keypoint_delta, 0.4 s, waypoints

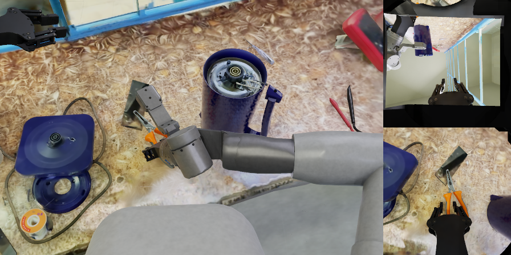R -64 787 423, -30 82 48, 84 -1 54, 33. L -226 470 492, 79 34 52, -55 0 84, 29. Camera 803, 2 85 52, 100 -3 0

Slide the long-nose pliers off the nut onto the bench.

R499500500528499518473500482 L500500500498500504503500496
